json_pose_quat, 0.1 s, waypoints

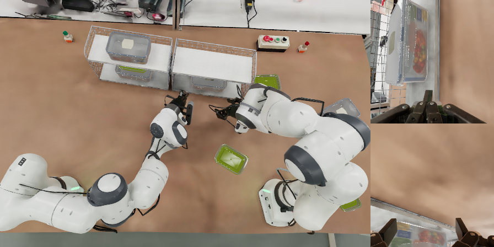R 456 -252 43, 52 46 -72, -66 75 0, 87. L 507 -62 48, 73 -39 -56, -59 4 -80, 0. Camera -2 0 1176, 29 -5 -95, 1 -100 5
{"right": {"position": [0.456, -0.252, 0.043], "rotation": [0.352, -0.329, 0.866, 0.133], "gripper": 0.087}, "left": {"position": [0.507, -0.062, 0.048], "rotation": [0.191, -0.543, 0.697, -0.427], "gripper": 0.000}}

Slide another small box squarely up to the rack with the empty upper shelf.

{"right": {"position": [0.450, -0.257, 0.045], "rotation": [0.353, -0.346, 0.858, 0.139]}, "left": {"position": [0.502, -0.065, 0.049], "rotation": [0.173, -0.552, 0.692, -0.431], "gripper": 0.014}}
